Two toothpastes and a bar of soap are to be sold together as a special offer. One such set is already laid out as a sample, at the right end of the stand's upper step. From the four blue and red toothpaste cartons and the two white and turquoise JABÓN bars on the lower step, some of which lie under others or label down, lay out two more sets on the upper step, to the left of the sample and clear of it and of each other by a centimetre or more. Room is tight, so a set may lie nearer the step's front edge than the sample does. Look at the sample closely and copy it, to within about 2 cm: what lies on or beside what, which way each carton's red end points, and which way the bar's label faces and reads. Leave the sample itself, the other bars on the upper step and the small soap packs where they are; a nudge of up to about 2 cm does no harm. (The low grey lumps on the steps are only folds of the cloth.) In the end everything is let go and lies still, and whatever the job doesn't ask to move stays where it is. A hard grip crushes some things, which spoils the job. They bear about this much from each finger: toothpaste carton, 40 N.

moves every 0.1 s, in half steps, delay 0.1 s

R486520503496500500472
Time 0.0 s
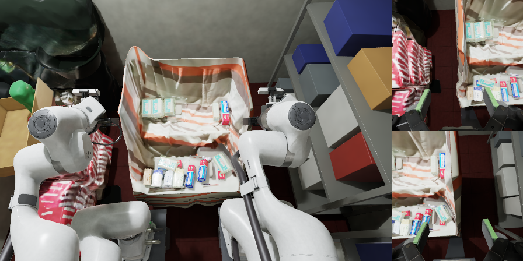C562 R560686363498588547600500504091e551643213 L406682359498586551600501504091e430643209

R474540505492502498472
R445584513482504497475
R419620520472506497487
R401644529464508496500
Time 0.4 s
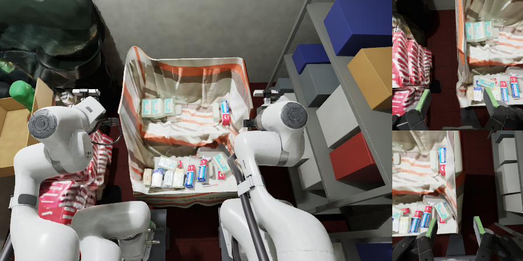C562 R555694362500591541600498503063e550639217 L406682359498586551600501504091e430643209

R396656535458510496500
R396660535454510496500
R398660535452512496500
R395660529448512494500
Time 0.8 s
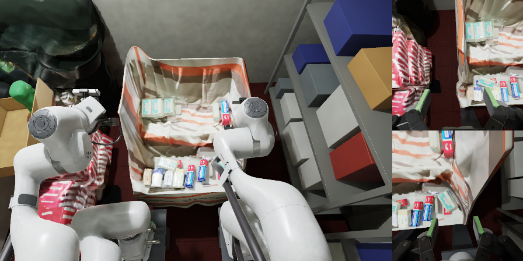C562 R541718363506598520600494501064e549626234 L406682359498586551600501504091e430643209

R389662525444514495500
R385666515442514493500
R382672508440514493500
R384676497440514493500
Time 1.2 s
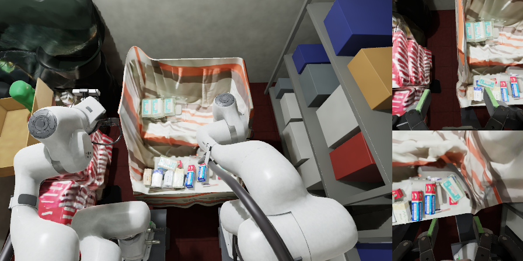C562 R527741362511599494599489498064e545617266 L406682359498586551600501504091e430643209

R389676489440514491500
R397678483441514489500
R403678479445514487500
R418678470449512486500
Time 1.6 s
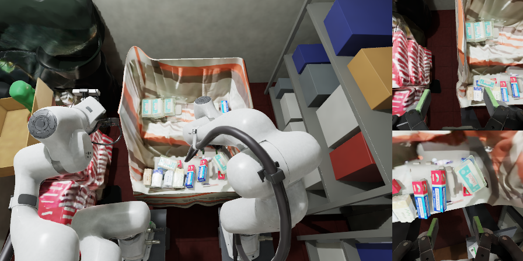C562 R512766356514593466599484496064e541621301 L406682359498586551600501504091e430643209

R432678461455510484500
R460648464465508488500
R483616469477506489500
R497568488488504491500
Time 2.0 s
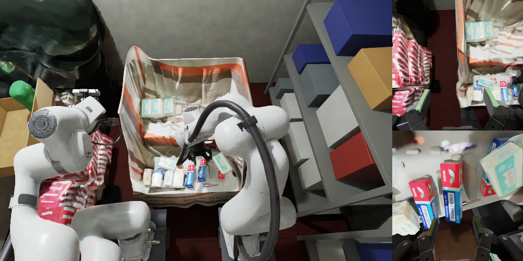C562 R504789348516583447598479496064e536634326 L406682359498586551600501504091e430643209

R502530506498502494500
R501506518
R501496518506500496500
R503494516504500496500
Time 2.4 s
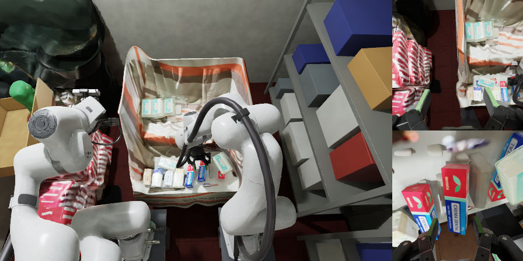C562 R504794347516582445598478496064e535640332 L406682359498586551600501504091e430643209

R505494512504500494500
R504494510
R504496506
R504494502
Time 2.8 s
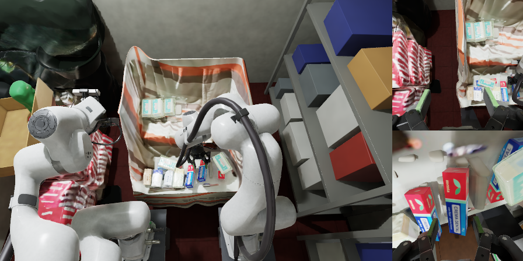C562 R504794349518583446597477496064e535640332 L406682359498586551600501504091e430643209

R504494498
R504494498
R502496498
R502496500
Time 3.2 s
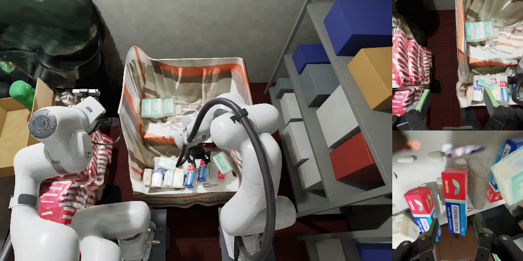C562 R504793349518582446597476496064e534640332 L406682359498586551600501504091e430643209

hold
hold
hold
hold
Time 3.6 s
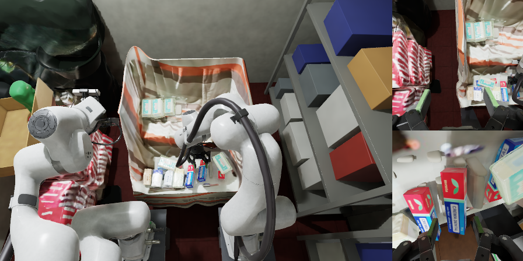C562 R504793349519582446597475496064e534640331 L406682359498586551600501504091e430643209

hold
R500504492498500502500
R499506488496498502500
R499510484
R499516482
R501520482
R501524480
R501528482
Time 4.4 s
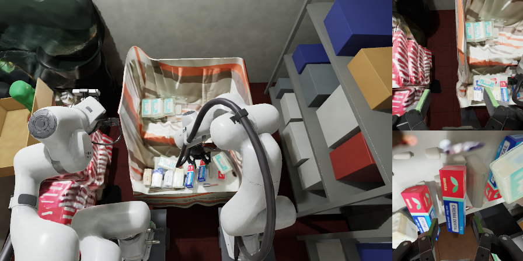C562 R505793347519581445597475497064e534640332 L406682359498586551600501504091e430643209

R501530484
R501532484
R501536486
R499536486
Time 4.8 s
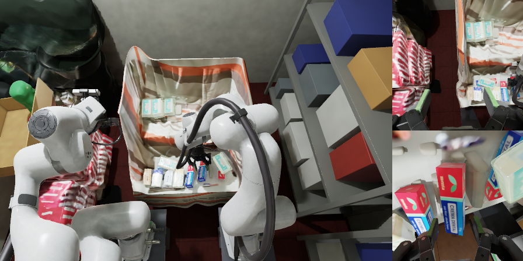C562 R506795345520580444597474497064e534641332 L406682359498586551600501504091e430643209

R497538486
R497538486
R497536488
R497534488
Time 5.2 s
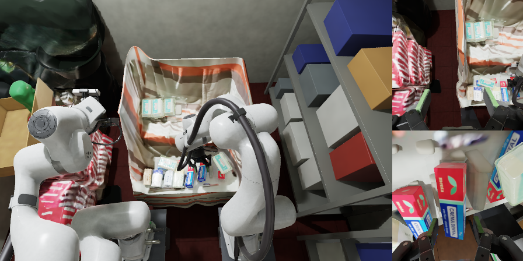C562 R506797344520580444597474497064e534642333 L406682359498586551600501504091e430643209

R498534490
R498530492
R498526494
R496522494
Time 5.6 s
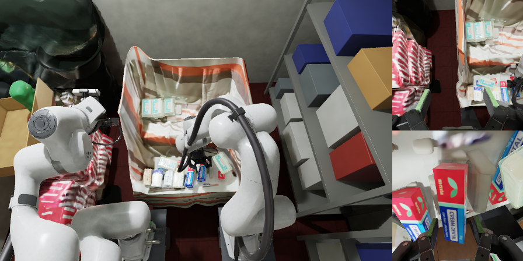C562 R506798343520580444597475498064e533642334 L406682359498586551600501504091e430643209

R496522496
R496520496
R496520496
R496518496
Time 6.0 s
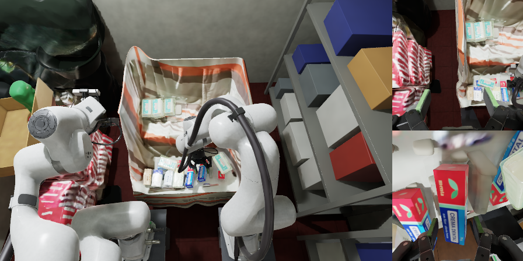C562 R506799343519581444597475497064e533643334 L406682359498586551600501504091e430643209

R498514496
R498508498
hold
hold
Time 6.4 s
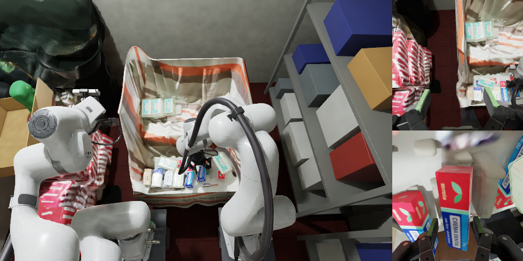C562 R506801342518581445597476497064e533644335 L406682359498586551600501504091e430643209

R500496502
R500496502
R500496502
R500496502
R500496502
R500496502
R500496502
R500496502
R500496502
R500496502
R500496502
hold
R502498500498500500460
R502498500498500500460
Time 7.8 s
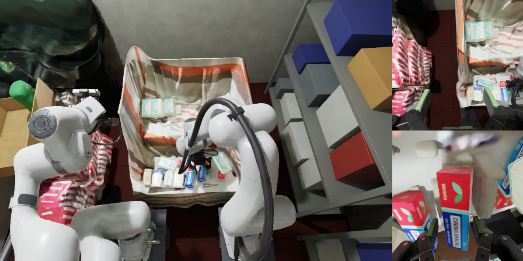C562 R506801342518582445597476497060e533644335 L406682359498586551600501504091e430643209

R502498498498500500460
R500500498498500500460
R500502494498500500460
R500502494498500500461
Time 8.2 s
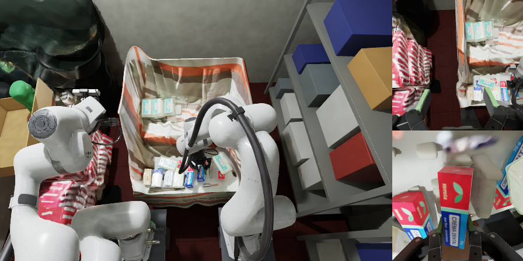C562 R506801343518582445597477497040e534643335 L406682359498586551600501504091e430643209

R500502494498500500461
R500502494
R500502494
R500502494
R500502494
R500502496
R500502496
R500502496
R500502496
R500502496
R500502496
R500502496
R500502496
R500502496
R498490498
R498480498
R494434504500484510490
R491390512503468522490
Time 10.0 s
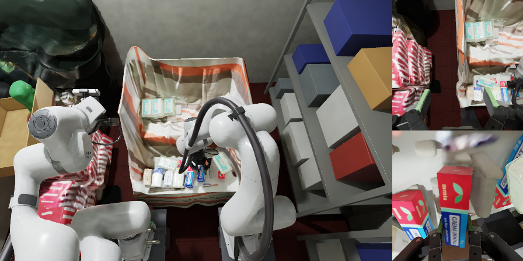C562 R506800342518581444597477498039e534642334 L406682359498586551600501504091e430643209

R483360527508434542490
R480342539515406555490
R486348549517386561490
R494362552517376561490
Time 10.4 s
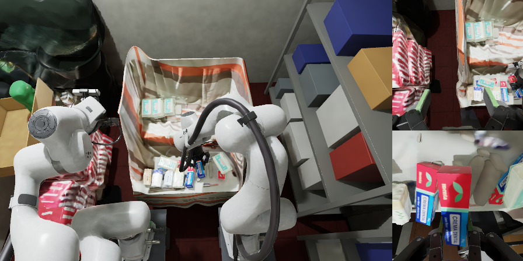C562 R501784346518586451593503538038e538633324 L406682359498586551600501504091e430643209

R499386564517368555490
R501406574516366551490
R504428586518362545490
R503444598520358541490
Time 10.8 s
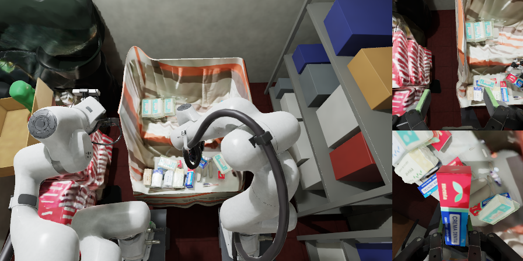C562 R499770354519592466545523586037e540624311 L406682359498586551600501504091e430643209

R503460608520356535490
R501470610519354529490
R503478614519354523490
R501480616517352517490
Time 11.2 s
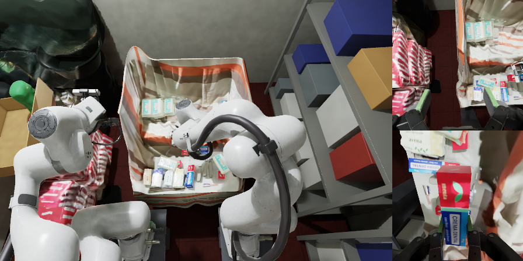C562 R500767366520596482481522596037e541622308 L406682359498586551600501504091e430643209

R504480622517352511490
R504480624516352507490
R504482634514352499490
R507484644514352493490
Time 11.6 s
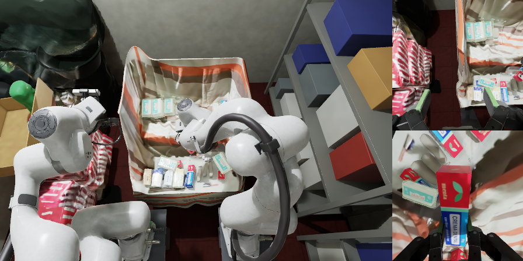C562 R504765382522597505415517550037e543623309 L406682359498586551600501504091e430643209

R512486668512374491490
R515488686510398494490
R514504702508436500490
R510520712506464504490
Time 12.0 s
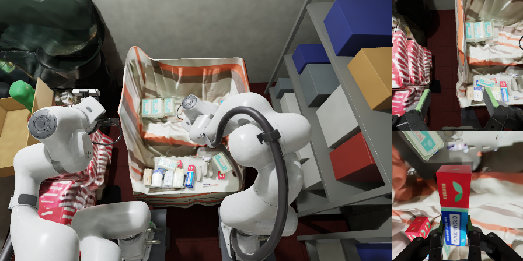C562 R509764399522596518403522502037e546626315 L406682359498586551600501504091e430643209

R496546674506482506490
R486566635506490506490
R480560587504492504490
R475540555506494502490
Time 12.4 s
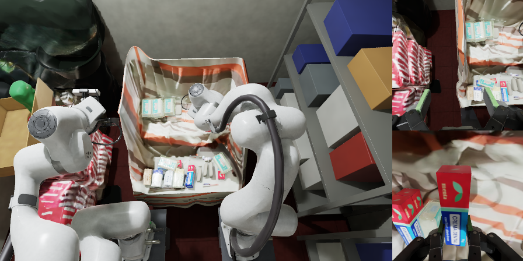C562 R513773421519596519402521493037e549636329 L406682359498586551600501504091e430643209

R474512541508494502490
R478490537510496502490
R480478533510496502490
R481478531510498502490
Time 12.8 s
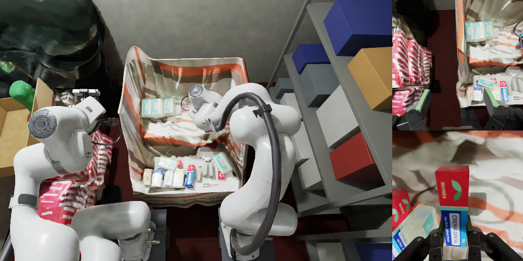C562 R512777422519597518403520491037e549640334 L406682359498586551600501504091e430643209

R483480529510498502490
R485482527510498502490
R487484523508498502490
R491488516506500502490
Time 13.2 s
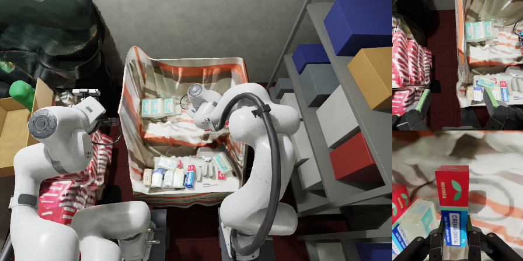C562 R511775424519596520403521491037e549640334 L406682359498586551600501504091e430643209

R494492508
R498496504
hold
hold
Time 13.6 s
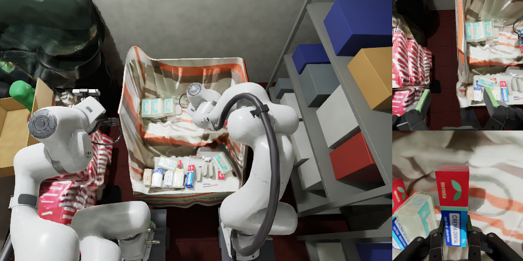C562 R510774426518596522403520491037e548640334 L406682359498586551600501504091e430643209

R502500496
R502500496
R502500496
R500500496
R502500496
R502500496
R502500496
R502500496
R500500496
R502498496
R500498498
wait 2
R500504498496504510490
R500512500493510520490
R500518498493510518490
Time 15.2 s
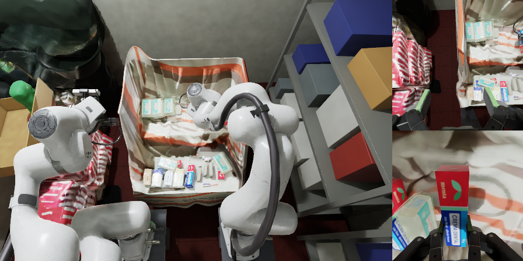C562 R510775426516596522402518493037e549640334 L406682359498586551600501504091e430643209

R500524498493506514490
R494528498492502508490
R486530497492500508490
R484524499494500506490
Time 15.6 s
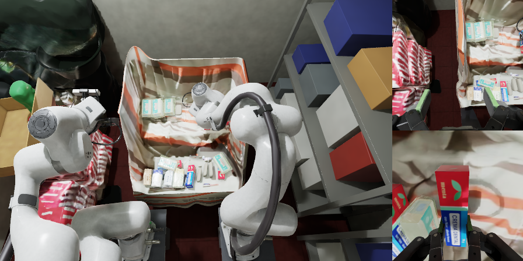C562 R512776426514597521401515496037e550641334 L406682359498586551600501504091e430643209

R484520501494500506490
R486514503496500506490
R486514505496500506490
R488514505496500506490
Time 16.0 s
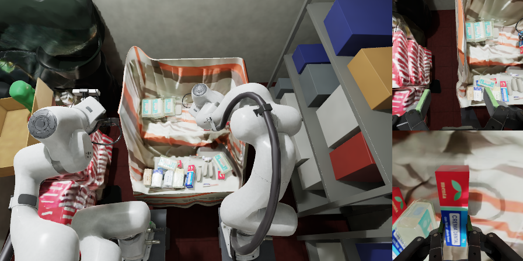C562 R511777425513597520401514496037e551641335 L406682359498586551600501504091e430643209

R488514503496500506490
R490512504496500504490
R490510504
R492510504
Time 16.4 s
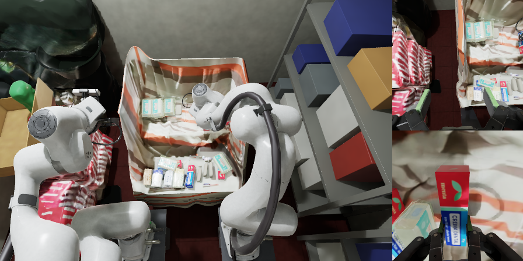C562 R511778425512597519401513496037e551641335 L406682359498586551600501504091e430643209

R492510504
R492510502
R494510502
R494510502
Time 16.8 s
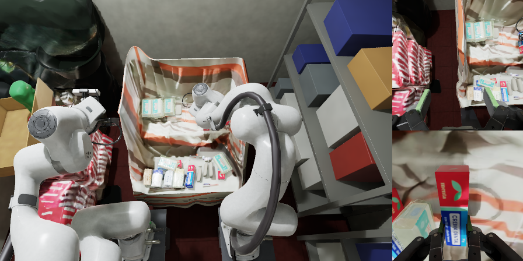C562 R511778426511597519401512496036e551642335 L406682359498586551600501504091e430643209

R494510502498500502525
R494508502498500502525
R492486500498500500525
R492460498498500500517
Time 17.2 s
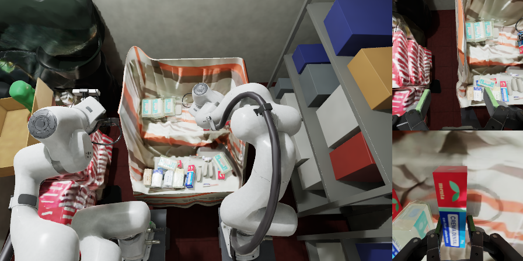C562 R509779425510598518401511496054e551642335 L406682359498586551600501504091e430643209

R491416468500500498507
R489378438
R488392380496502494500
R488416328492502492500
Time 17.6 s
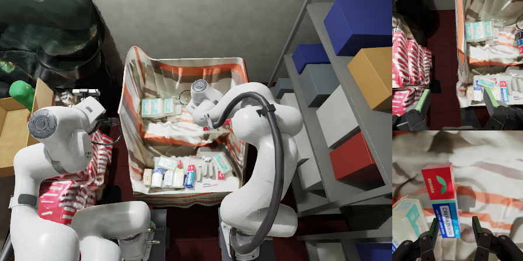C562 R502769423505598518400506496062e551638331 L406682359498586551600501504091e430643209

R492464292482504491500
R498500278476508493500
R502520280468510496500
R502528288466512498500
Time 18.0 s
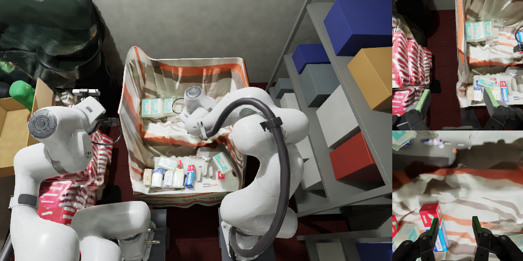C562 R494768395503600506400503497062e548629320 L406682359498586551600501504091e430643209

R502530296464512498500
R501530300462512498500
R501542306462512498500
R501554312464510496500
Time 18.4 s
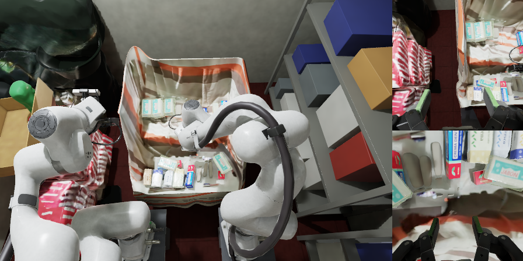C562 R488774366497599485400498504062e547627317 L406682359498586551600501504091e430643209

R506582336466508496500
R503610356468508498500
R501612398476510499500
R503608430484508499500
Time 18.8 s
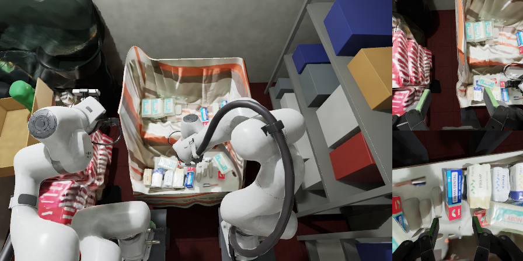C562 R487786345496595469400498507062e547630322 L406682359498586551600501504091e430643209

R508576462492504496500
R511544483
R510518500502500494500
R512504507506500492500
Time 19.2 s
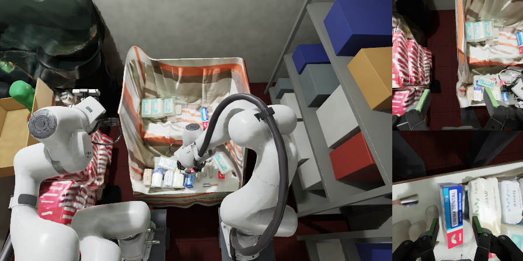C562 R486795339494593464400497509062e547637331 L406682359498586551600501504091e430643209

R514500507506500492500
R514500501506500494500
R512498501504498496500
R512496501
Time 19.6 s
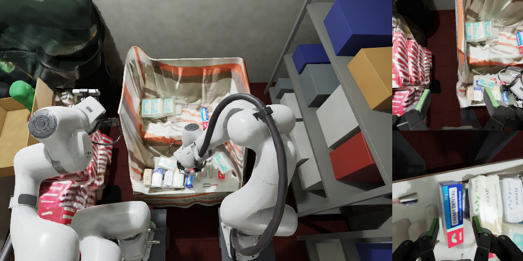C562 R487796340496594466400499510062e546638331 L406682359498586551600501504091e430643209

R510494500
R508494498
R506496496
R506498494
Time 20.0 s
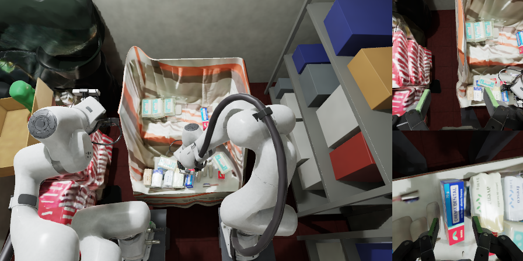C562 R487795341496594467400499509062e546637331 L406682359498586551600501504091e430643209

R504498494
R502500496
hold
hold
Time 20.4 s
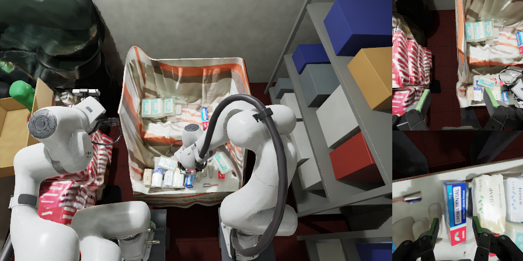C562 R488795340497594467400500509062e546637330 L406682359498586551600501504091e430643209

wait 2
R494500500500502502493
R490500498500502506493
R490500498500502506495
R492500498
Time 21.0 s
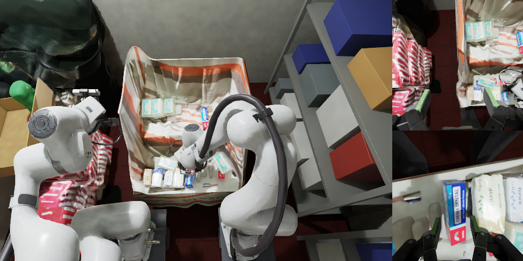C562 R488795340496594467400499509054e546637330 L406682359498586551600501504091e430643209

R494500496
R494498498
R494498498
R494498498
R494500498
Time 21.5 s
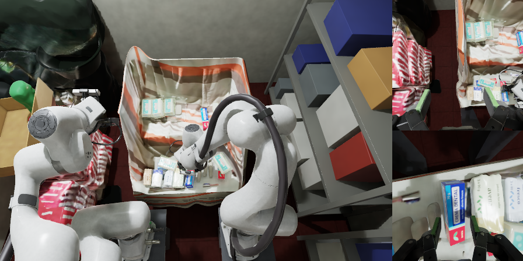C562 R487795340496594467400498509054e546637330 L406682359498586551600501504091e430643209

R496500498
R496502496
R496502496
R496502498
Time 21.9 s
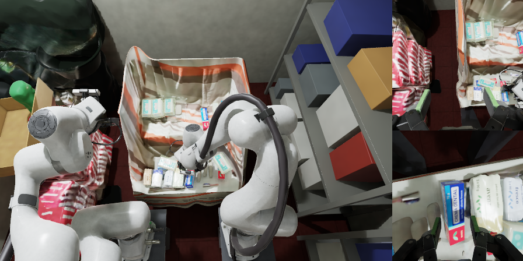C562 R487795340495594467401498510054e547636330 L406682359498586551600501504091e430643209

R496502498
hold
hold
hold
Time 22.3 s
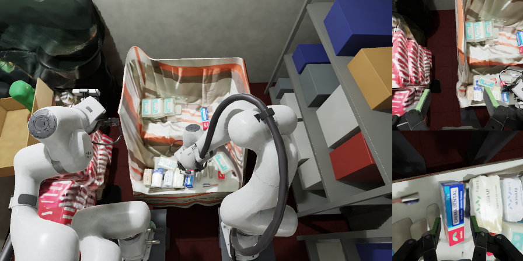C562 R487795340494594467400497510054e547637330 L406682359498586551600501504091e430643209

hold
hold
hold
hold
R498504502500500500490
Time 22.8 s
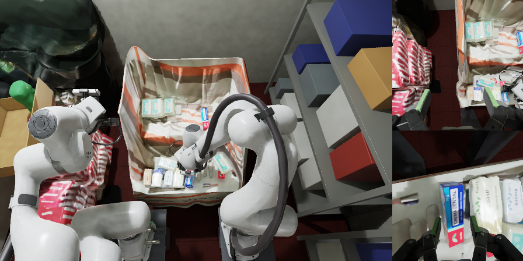C562 R487795340494594467400497510054e547637330 L406682359498586551600501504091e430643209

R498506502500500500490
R498512498500500500493
R498518498
R500520498
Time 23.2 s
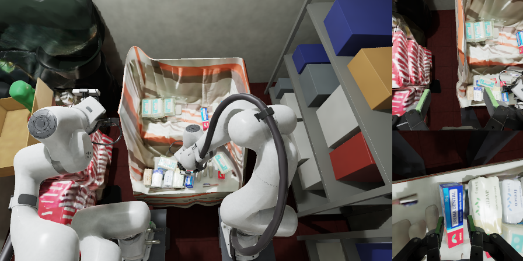C562 R486795339493594466401496510044e547637331 L406682359498586551600501504091e430643209

R500522498
R500524498
R500524498
R500524500
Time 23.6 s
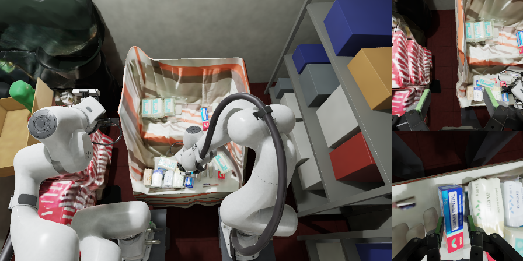C562 R486798338492594466401496511044e546639333 L406682359498586551600501504091e430643209

R500524500
R500524502
R500524502
R500526502
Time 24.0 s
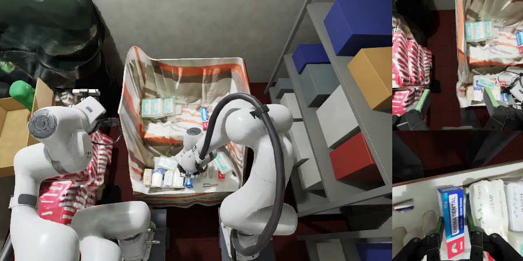C562 R486800337492594465401496510044e545641334 L406682359498586551600501504091e430643209

R500524502
R498526500
R498526500
R498524500
